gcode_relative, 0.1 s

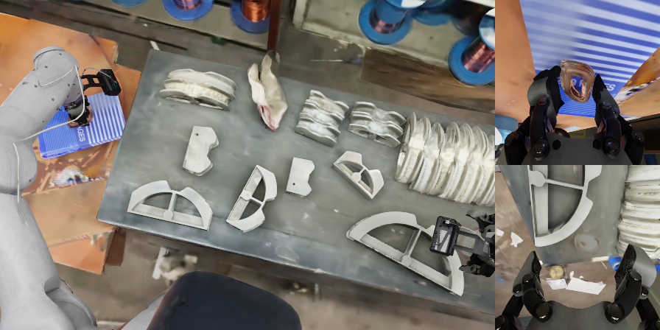R 433 -399 259, 9 13 -99, 99 7 10, 107. L 426 562 50, -7 11 -99, -65 -76 -3, 41. Camera 200 -4 1213, 22 9 -97, 37 -93 0

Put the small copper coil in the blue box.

T1 G91 G1 X0.0 Y0.0 Z0.0 A0.0 B0.0 C0.0 S108.7
T2 G91 G1 X0.0 Y0.0 Z0.0 A0.0 B-0.1 C0.3 S54.9
